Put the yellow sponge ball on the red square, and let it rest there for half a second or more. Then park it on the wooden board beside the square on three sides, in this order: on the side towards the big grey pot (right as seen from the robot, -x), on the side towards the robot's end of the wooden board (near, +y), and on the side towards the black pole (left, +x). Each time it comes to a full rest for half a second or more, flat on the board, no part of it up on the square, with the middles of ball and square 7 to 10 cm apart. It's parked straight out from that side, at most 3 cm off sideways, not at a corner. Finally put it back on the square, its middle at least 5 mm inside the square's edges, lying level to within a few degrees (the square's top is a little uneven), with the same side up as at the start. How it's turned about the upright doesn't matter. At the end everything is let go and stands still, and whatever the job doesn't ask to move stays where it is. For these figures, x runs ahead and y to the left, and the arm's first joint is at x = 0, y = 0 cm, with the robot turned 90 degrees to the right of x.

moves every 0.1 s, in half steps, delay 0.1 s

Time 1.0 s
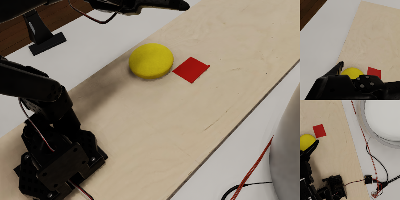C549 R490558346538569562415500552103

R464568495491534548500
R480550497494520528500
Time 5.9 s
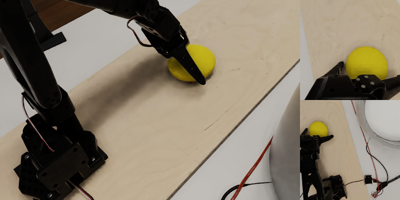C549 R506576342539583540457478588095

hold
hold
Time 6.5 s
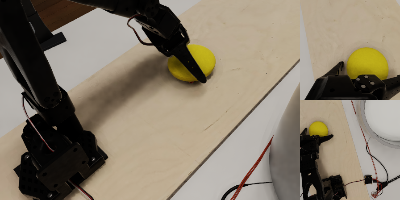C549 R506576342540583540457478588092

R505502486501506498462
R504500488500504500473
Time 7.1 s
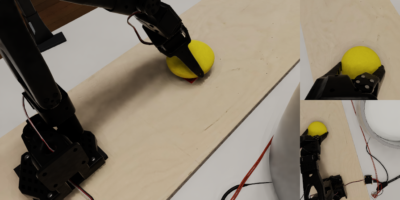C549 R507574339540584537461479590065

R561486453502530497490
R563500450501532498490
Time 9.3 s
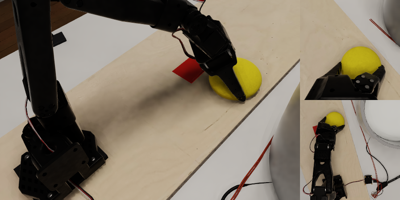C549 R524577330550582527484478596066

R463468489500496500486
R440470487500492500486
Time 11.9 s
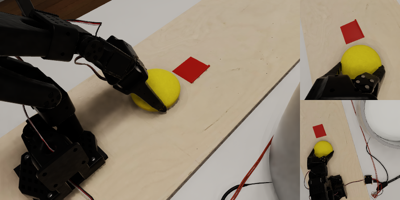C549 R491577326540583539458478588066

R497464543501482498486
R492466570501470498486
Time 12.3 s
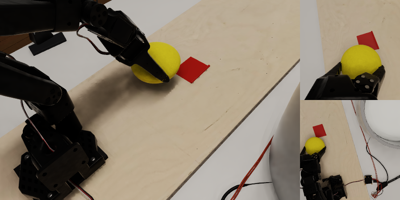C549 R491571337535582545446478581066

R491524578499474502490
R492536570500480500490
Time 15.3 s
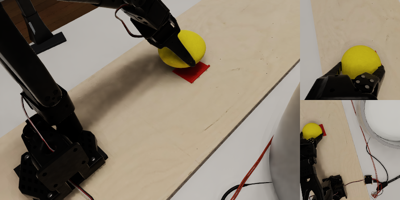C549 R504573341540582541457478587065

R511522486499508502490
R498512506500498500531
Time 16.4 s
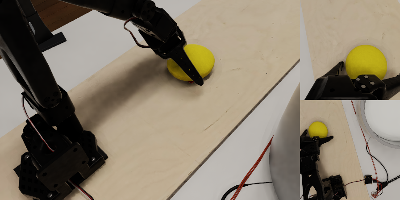C549 R504576341539583539457479588096

R494434495504498495506
R484422491
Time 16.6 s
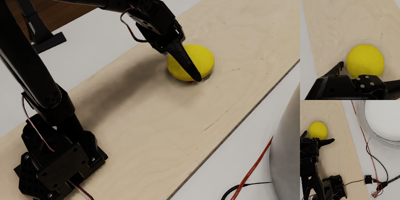C549 R503572340538584539457479588102

R480430490
R478444486502496497500
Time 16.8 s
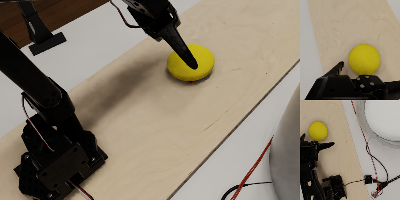C549 R502565339538584539456479587103

R486470492
R497488500
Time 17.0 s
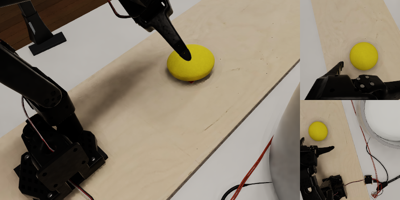C549 R500560338538584540456479587103

R500496500
R500496500
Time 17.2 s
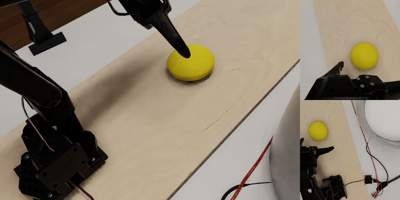C549 R499560338538583540455479587103

R500496500
R500496500
hold
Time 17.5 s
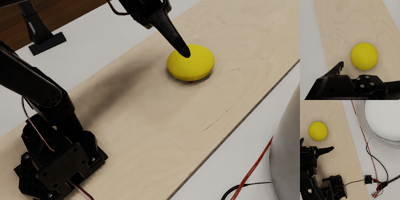C549 R499559338538583540455479587103

hold
hold
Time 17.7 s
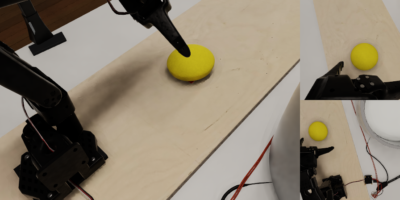C549 R499559338538583541455478587103

hold
hold
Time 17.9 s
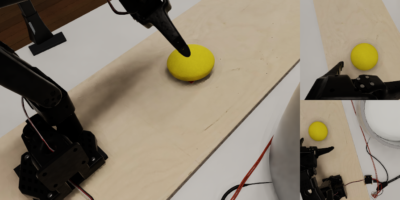C549 R499559338539583541455478587103

hold
hold
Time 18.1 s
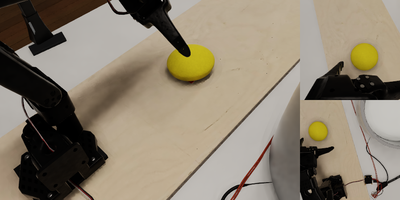C549 R499559338539583541455478587103

hold
hold
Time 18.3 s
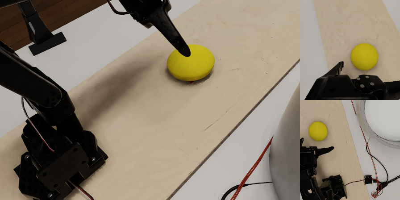C549 R499559338539583541455478587103

hold
hold
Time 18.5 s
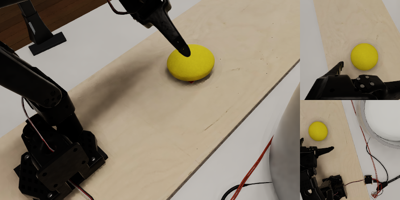C549 R499559338539583541455478587103

hold
hold
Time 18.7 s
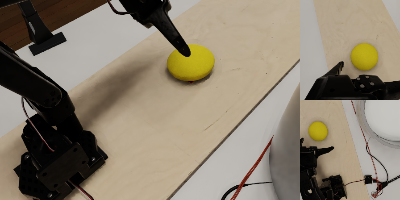C549 R499559338539583541455478587103

done
